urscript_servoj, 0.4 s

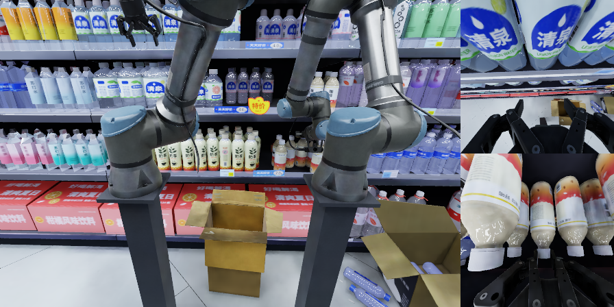R joints -73 -116 -135 -132 -74 7, 546 -354 182, 91 0 -41, 0 100 0, 29. L joints -46 -54 -111 -86 72 41, 371 358 604, 45 -2 -89, -2 -100 2, 88. Camera -575 -2 561, 92 3 -40, 3 -100 0
servoj([-1.2738, -2.0294, -2.3574, -2.3122, -1.2853, 0.1142]) # right
rq_move(171) # right
servoj([-0.8093, -0.9433, -1.9336, -1.5092, 1.2619, 0.7165]) # left
rq_move(0) # left

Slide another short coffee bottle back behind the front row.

servoj([-1.2125, -1.9872, -2.4699, -2.2499, -1.2295, 0.1397]) # right
rq_move(255) # right
